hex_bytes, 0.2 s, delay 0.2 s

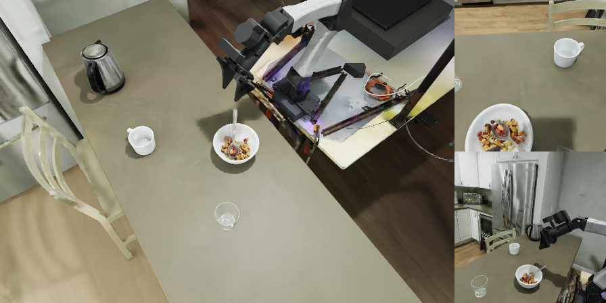R 12 855 726, -62 64 -46, -55 6 83, 65. Camera 1094, 0 86 51, 100 0 0

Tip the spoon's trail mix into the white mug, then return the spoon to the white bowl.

7428917F18CB7B998828D
